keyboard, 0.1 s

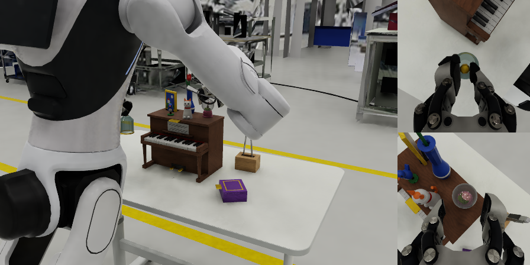R 36 306 1292, -19 64 74, 97 0 25, 60. L -268 361 1347, 57 82 3, 8 -2 -100, 14. Camera 565, 0 31 95, 100 0 0

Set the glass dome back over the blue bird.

R> d1 r2 s2 L> d2 r7 w1 x13
